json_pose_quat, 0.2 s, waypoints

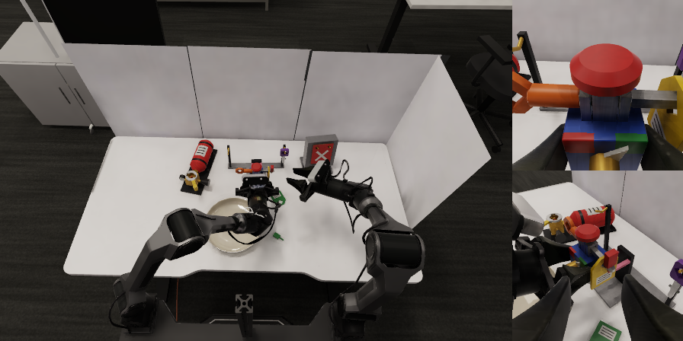R 368 -139 226, 48 81 -33, 86 -51 -1, 36. L 412 -20 126, 92 7 -38, 8 -100 0, 48. Camera -153 -35 1028, 55 2 -83, 5 -100 1
{"right": {"position": [0.368, -0.139, 0.226], "rotation": [0.290, -0.711, -0.402, -0.499], "gripper": 0.036}, "left": {"position": [0.412, -0.020, 0.126], "rotation": [0.021, -0.831, -0.033, -0.555], "gripper": 0.048}}

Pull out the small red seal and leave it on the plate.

{"right": {"position": [0.368, -0.139, 0.225]}, "left": {"position": [0.418, -0.020, 0.127], "rotation": [0.020, -0.831, -0.034, -0.555], "gripper": 0.037}}
